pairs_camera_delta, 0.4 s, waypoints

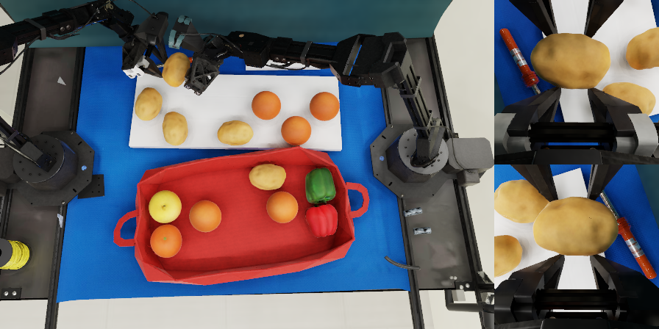R -153 -238 1014, -59 15 79, 27 -89 37, 34. L -224 -255 1007, 49 44 75, -26 90 -36, 35. Camera 977, 0 -30 -95

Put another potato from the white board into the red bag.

R: position x=+0 y=-4 z=-53 rotation rx=+0.6 ry=-0.8 rz=-0.5 grip=+1 | L: position x=+12 y=+0 z=-47 rotation rx=-0.1 ry=+0.8 rz=+0.1 grip=-1
